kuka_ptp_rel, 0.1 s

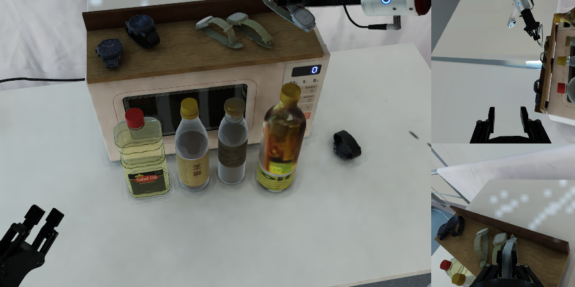R joints 83 29 -56 -46 81 50 19, 741 -145 352, 63 66 -42, 47 -75 -46, 14. L joints -30 82 69 -99 35 -15 68, 430 260 293, 62 -65 45, 36 -27 -89, 40. Camera 110 90 833, 59 -11 -80, -18 -98 0

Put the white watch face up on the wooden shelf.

R: PTP_REL {A1 -0.19, A2 -0.06, A3 -0.15, A4 0.09, A5 -0.06, A6 -0.39, A7 0.18}
R: GRIP(0.0)
L: GRIP(40.2)
